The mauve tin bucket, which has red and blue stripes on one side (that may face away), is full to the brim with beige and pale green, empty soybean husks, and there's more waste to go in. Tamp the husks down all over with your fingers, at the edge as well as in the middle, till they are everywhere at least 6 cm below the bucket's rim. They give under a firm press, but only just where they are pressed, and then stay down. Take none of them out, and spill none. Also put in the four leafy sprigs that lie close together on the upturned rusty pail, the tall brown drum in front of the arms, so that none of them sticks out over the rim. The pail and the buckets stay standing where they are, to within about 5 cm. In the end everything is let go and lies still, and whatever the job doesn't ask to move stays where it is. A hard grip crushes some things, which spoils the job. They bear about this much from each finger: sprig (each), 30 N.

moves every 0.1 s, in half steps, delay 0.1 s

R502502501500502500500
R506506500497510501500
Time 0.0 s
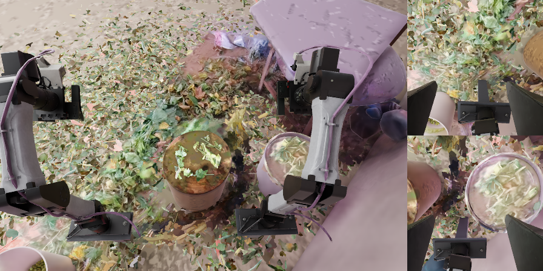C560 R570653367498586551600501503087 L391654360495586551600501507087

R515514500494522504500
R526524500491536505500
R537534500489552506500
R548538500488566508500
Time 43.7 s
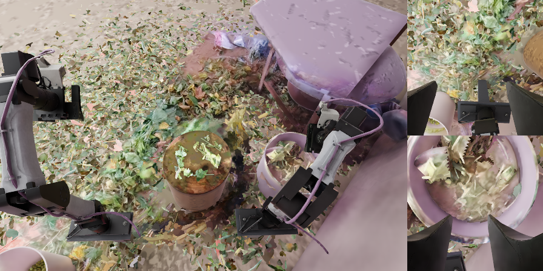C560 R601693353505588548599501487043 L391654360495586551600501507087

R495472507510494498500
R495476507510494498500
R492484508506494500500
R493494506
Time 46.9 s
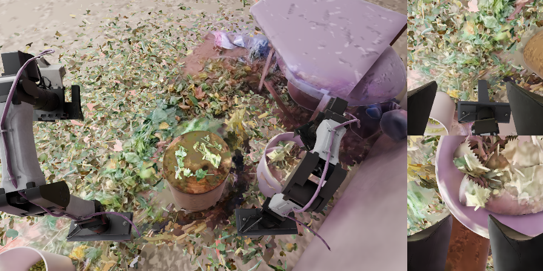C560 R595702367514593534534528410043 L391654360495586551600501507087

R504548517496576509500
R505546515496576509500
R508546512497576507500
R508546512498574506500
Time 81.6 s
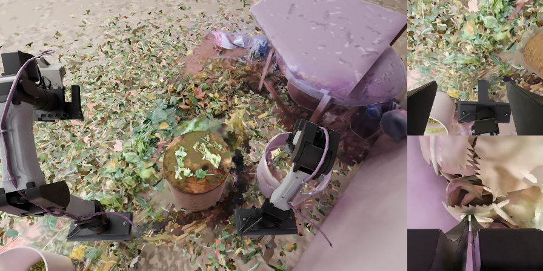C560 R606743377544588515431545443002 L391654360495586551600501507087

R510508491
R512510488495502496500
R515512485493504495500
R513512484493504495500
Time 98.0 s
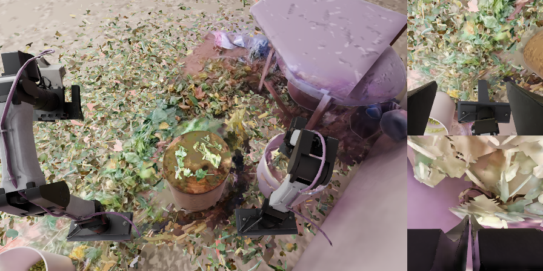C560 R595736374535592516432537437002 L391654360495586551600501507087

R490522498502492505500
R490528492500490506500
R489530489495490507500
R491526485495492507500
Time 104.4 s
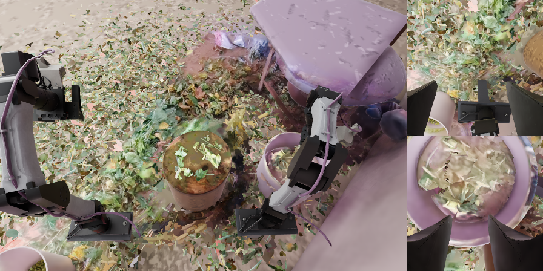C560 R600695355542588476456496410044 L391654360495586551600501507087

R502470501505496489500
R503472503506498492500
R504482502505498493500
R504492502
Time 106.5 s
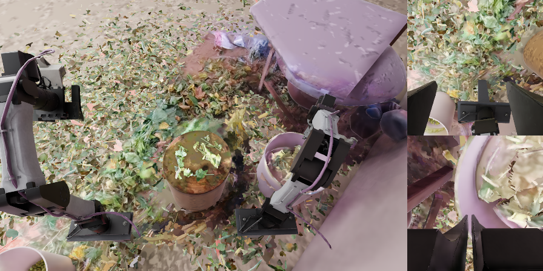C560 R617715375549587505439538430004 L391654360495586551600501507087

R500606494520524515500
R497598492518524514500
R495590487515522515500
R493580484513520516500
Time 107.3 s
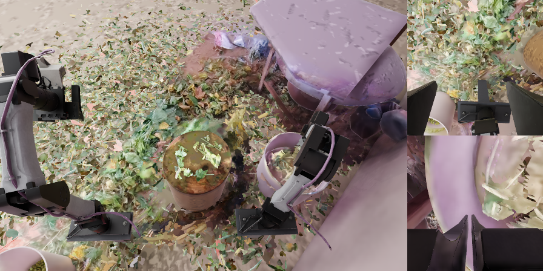C560 R619731378549586513430548447004 L391654360495586551600501507087

R491554481497506512500
R492552482495504511500
R492552482495504511500
R492552482495504511500
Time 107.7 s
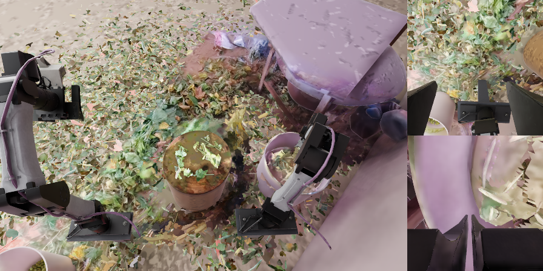C560 R619734378548587513429547448004 L391654360495586551600501507087

R491546479498504510500
R491542479496504509500
R491536479495504511500
R491534481495504511500
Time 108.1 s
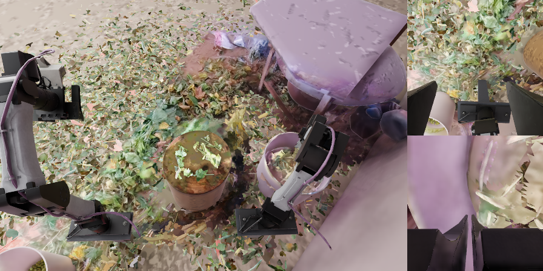C560 R619736378548587513429547448004 L391654360495586551600501507087

R492532482498504510500
R492532482498504510500
R492526484496504509500
R493516491498502506500
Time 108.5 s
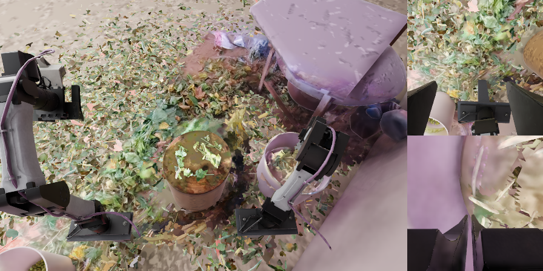C560 R619739377546588511427545448004 L391654360495586551600501507087

R497506497
R498504495
R500502496
hold
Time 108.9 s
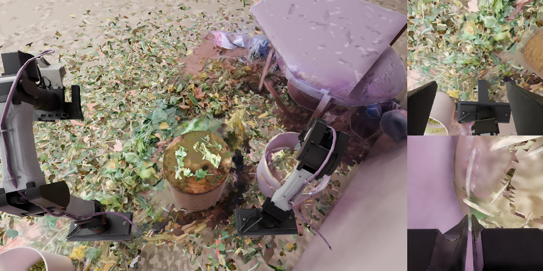C560 R618740376545589511426544449004 L391654360495586551600501507087

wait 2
R496516494494498493500
R491534490490498487500
R484552476486496492500
R475560466481494499500
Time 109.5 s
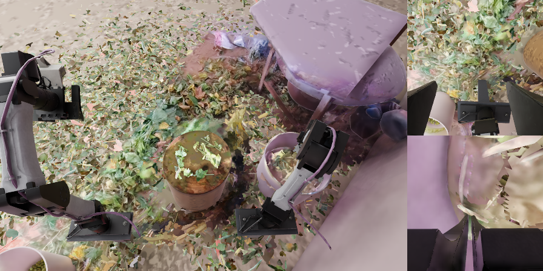C560 R618742376548587511428546449003 L391654360495586551600501507087

R475556461481496503500
R468568452477494508500
R460580445473494513500
R457584441471492514500
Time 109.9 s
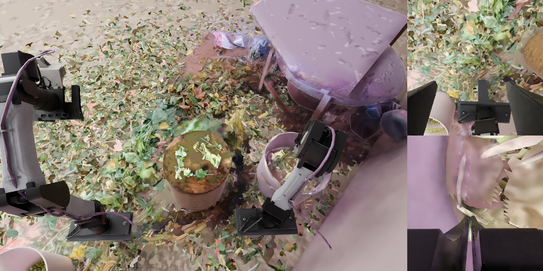C560 R618744376549587512428547449003 L391654360495586551600501507087

R452586437470492516500
R452584437470492516500
R448588433469490517500
R447592430468490519500
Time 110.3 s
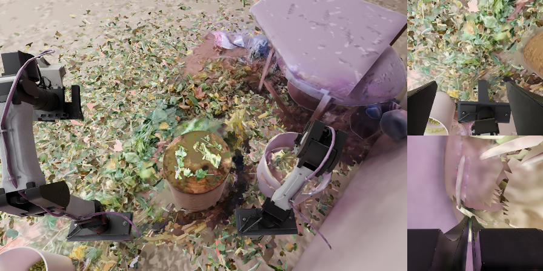C560 R618744376549586512428548449003 L391654360495586551600501507087

R444594427466490519500
R441598424466490520500
R438600420465490522500
R435604417462488523500
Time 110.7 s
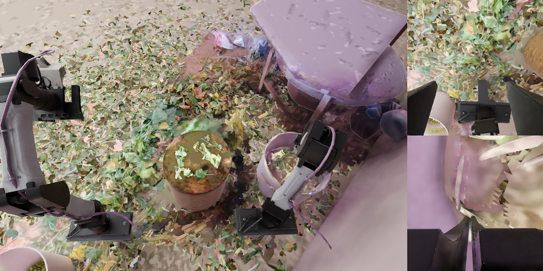C560 R618745376549586512428548450003 L391654360495586551600501507087

R435604417462488523500
R435602417462488523500
R435602417462488523500
R435602417462488523500
R435602417462488523500
R435602417462488523500
R435602417462488523500
R435602417462488523500
R435602417462488523500
R433602416462488523500
R435602417462488523500
R433602416462488523500
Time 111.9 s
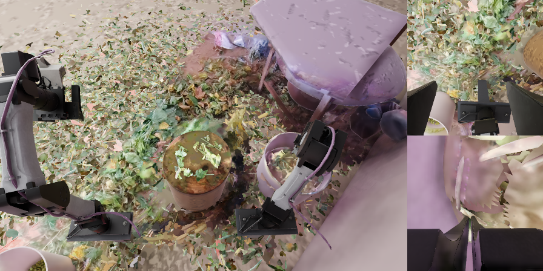C560 R619745376549586513428549450003 L391654360495586551600501507087

R435602417462488523500
R500500500500500500500
hold
R491514490
R488516488494498504500
R486516488494498504500
R486514486494498504500
R486512486494498504500
R486512486494498504500
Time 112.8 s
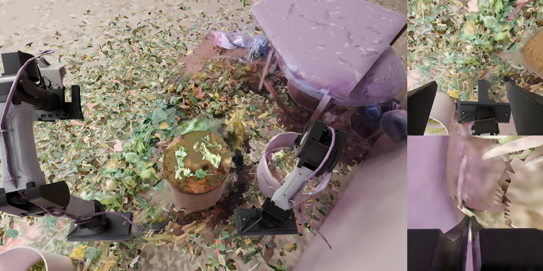C560 R619744376550586513429549450003 L391654360495586551600501507087

R486510486494498504500
R486508486494498504500
R485508485494498504500
R484508487494498504500
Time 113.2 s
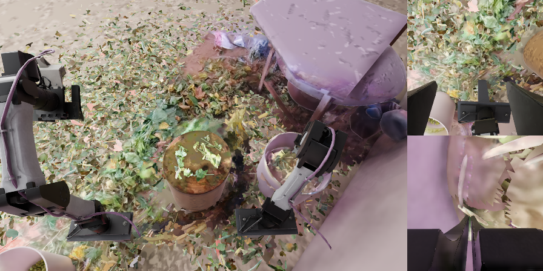C560 R619744376550586513429549450003 L391654360495586551600501507087

R486510488494498504500
R486510488492498503500
R486510488492498503500
R485472485492496503500
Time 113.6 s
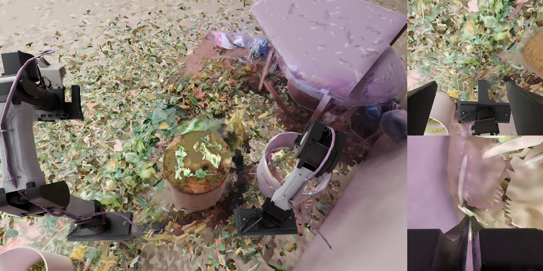C560 R619744376550586513428549451003 L391654360495586551600501507087

R481432483492496503500
R483394489
R499360513509496493500
R523336540504490491540
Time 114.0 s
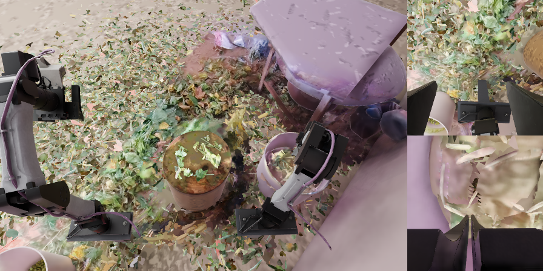C560 R614735368544590503425538446003 L391654360495586551600501507087

R532334548490482494540
R520352536481476494523
R503372519475472492500
R485398494468472493500
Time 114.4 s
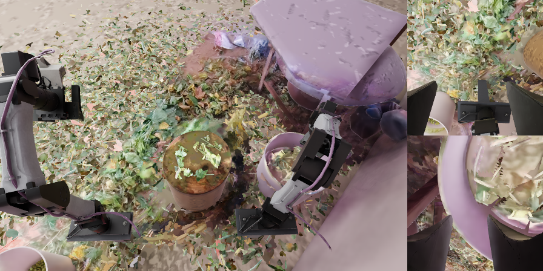C560 R615713370540591495428529437044 L391654360495586551600501507087

R477402493468470493500
R473410487467470495500
R471414481466470494500
R472432478474476494500
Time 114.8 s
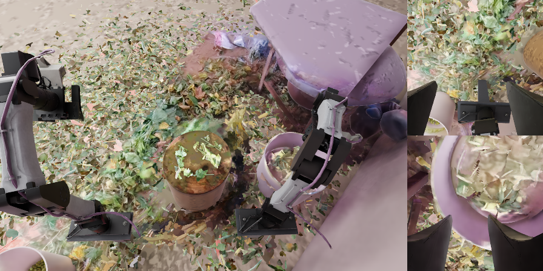C560 R608699364538590480436510424044 L391654360495586551600501507087

R478450480484480491500
R482462480490484492500
R491464490498488490500
R491462490499488491500
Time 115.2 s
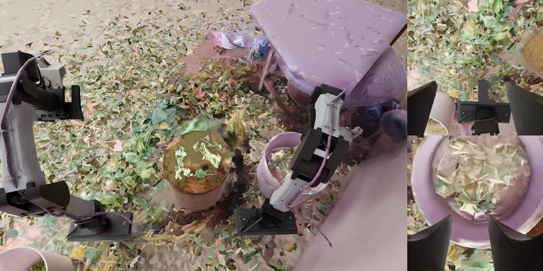C560 R604697360538589473441501419044 L391654360495586551600501507087

R490462487499490491500
R488462486499490491500
R489464489499490491500
R491466490499490491500
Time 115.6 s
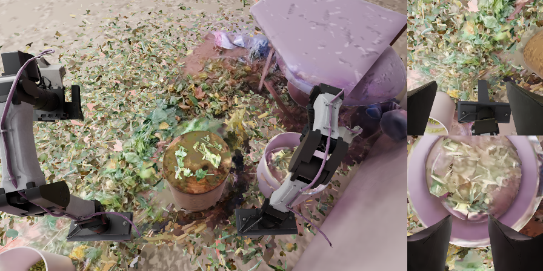C560 R602695357539588471442499418044 L391654360495586551600501507087

R493468491499490491500
R493468491501490492500
R493468491501492492500
R496472494503492493500
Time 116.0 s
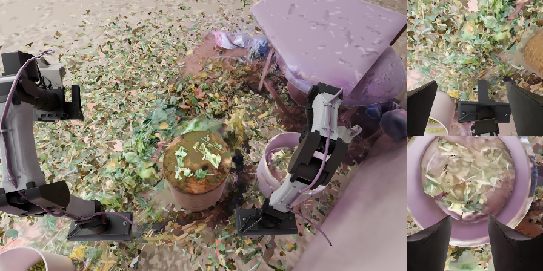C560 R600693355539587470444496417044 L391654360495586551600501507087

R499476497504492491500
R500476500504492491500
R500478500504494491500
R500478500503494493500
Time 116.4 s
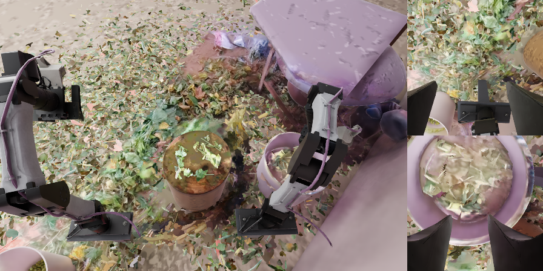C560 R600693355539587470444497417044 L391654360495586551600501507087

R500478500503494493500
R500482500503494493500
R502486501502496494500
R502492501
